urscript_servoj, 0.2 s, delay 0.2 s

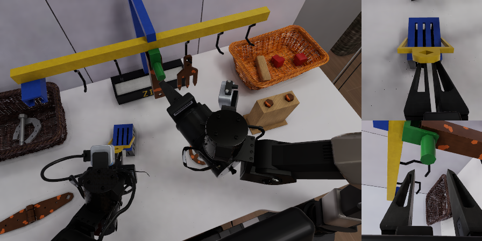R joints 58 102 -65 -36 -43 75, 349 -12 274, 97 24 -6, 1 -26 -96, 35. L joints -43 91 -30 -34 23 -11, 321 136 99, 83 -25 -50, -29 -96 0, 6. Camera 89 50 655, 43 -16 -89, -34 -94 0
servoj([1.0039, 1.7759, -1.1324, -0.6251, -0.7573, 1.3110]) # right
rq_move(162) # right
servoj([-0.7421, 1.5898, -0.5204, -0.5894, 0.3973, -0.1864]) # left
rq_move(239) # left

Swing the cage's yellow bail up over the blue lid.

rq_move(161) # right
servoj([-0.6972, 1.6205, -0.6358, -0.5522, 0.3647, -0.1574]) # left
rq_move(243) # left
